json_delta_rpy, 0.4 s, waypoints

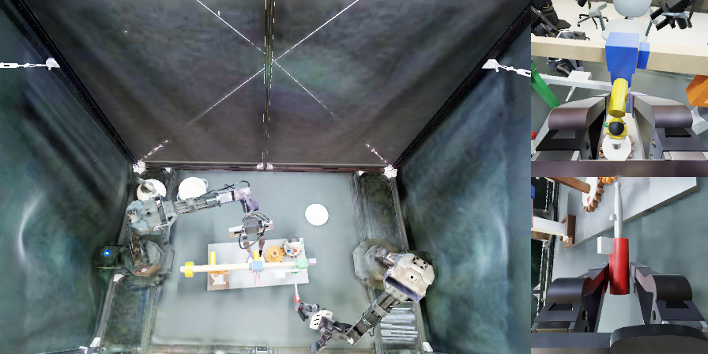R -163 -132 51, 43 74 -52, 8 -60 -80, 20. L -11 28 207, -86 -19 -47, -22 97 2, 17. Camera -232 12 1256, 45 -1 -90, 1 -100 2

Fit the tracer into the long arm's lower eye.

{"right": {"position": {"x": 7.1, "y": -3.3, "z": -3.0}, "rotation": {"roll": -0.5, "pitch": -0.5, "yaw": 0.5}, "grip": 0.00}, "left": {"position": {"x": 0.0, "y": 0.1, "z": -0.1}, "grip": 0.03}}
